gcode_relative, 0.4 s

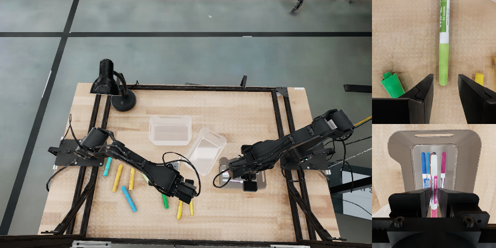R -92 -216 92, 0 0 -100, -100 4 0, 9. L -131 77 38, 20 -10 -97, -16 -98 7, 22. Camera -321 27 1023, 43 0 -90, 2 -100 1

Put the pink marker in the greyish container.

T1 G91 G1 X-0.6 Y0.6 Z-44.5 A0.0 B0.0 C0.0 S0.0
T2 G91 G1 X3.8 Y-2.8 Z-20.9 A-0.1 B0.3 C-0.1 S20.5
